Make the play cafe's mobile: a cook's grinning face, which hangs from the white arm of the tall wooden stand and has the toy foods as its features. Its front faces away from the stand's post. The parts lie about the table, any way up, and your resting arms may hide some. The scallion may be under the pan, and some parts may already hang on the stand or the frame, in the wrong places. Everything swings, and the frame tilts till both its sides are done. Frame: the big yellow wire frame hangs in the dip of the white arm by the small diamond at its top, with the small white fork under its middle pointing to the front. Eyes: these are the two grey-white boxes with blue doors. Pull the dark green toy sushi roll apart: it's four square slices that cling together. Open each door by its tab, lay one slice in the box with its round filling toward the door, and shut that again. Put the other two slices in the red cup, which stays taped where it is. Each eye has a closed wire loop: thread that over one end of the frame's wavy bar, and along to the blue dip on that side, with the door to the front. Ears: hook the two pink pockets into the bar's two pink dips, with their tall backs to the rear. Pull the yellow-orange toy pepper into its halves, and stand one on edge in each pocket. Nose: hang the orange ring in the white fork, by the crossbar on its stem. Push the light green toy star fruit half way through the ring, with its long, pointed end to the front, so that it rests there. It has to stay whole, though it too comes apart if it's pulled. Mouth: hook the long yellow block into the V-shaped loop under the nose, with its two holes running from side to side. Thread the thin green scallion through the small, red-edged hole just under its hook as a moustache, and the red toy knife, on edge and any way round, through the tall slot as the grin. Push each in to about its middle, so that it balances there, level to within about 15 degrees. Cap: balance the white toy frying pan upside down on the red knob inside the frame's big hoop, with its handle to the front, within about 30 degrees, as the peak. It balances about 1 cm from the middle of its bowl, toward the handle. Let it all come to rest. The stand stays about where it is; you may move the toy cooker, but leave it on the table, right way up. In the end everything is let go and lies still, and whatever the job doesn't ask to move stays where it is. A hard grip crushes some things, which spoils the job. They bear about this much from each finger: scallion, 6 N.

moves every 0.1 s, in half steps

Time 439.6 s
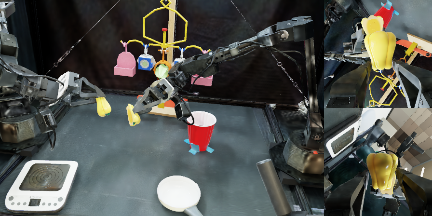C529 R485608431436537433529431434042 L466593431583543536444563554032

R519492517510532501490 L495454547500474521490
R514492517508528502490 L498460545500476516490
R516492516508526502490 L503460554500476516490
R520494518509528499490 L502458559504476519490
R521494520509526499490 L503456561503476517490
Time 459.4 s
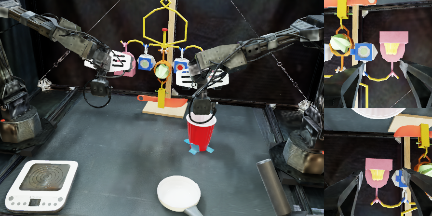C529 R539604474512566574401508509060 L473594490529552581405506530054

R496534421476486498500 L511516420499506491500
R495534420476486498500 L512512421498506489500
R493534421477486497500 L512512421498508489500
R491534417477486497500 L512514421497508490500
R493524444485490497500 L507510448499504494500
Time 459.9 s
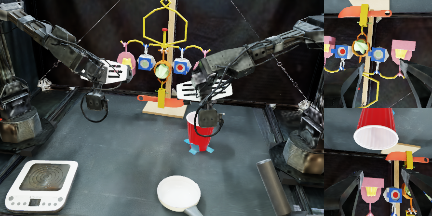C529 R537611457506577564400509499059 L475596473538550578408514536054

R492524442485490497500 L507510448499504494500
R491528433482488497500 L507510440498504492500
R490532418480484498500 L509512423497508490500
R489534414479484496494 L510512418498510489500
R488534412477484497494 L510512418498508489500
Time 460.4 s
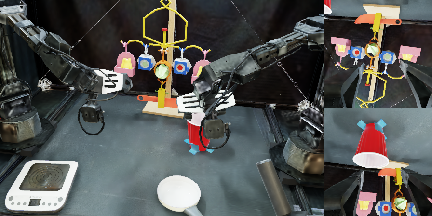C529 R536616443502584554401510489055 L477597458545549574411521541054

R489532414477484497500 L511510420498508489500
R491532413479484496500 L511510420497508488500
R493532412479484496500 L511510420497508488500
R493532412479484496500 L509510421497508488500
R494532411477482497500 L508510422497508488500
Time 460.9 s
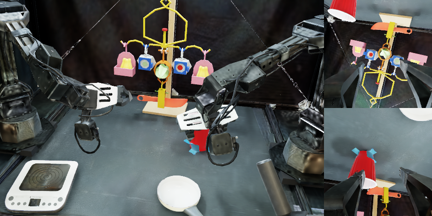C529 R534622425499591541403509476054 L479599440554547570416529546054

R493530409476484495500 L509510423497508488500
R494528411476484495500 L507510424496508489500
R494526411476484495500 L508510430496508489500
R495526408476486495500 L506508439497506490500
R495526408476486495500 L506506446497506490500
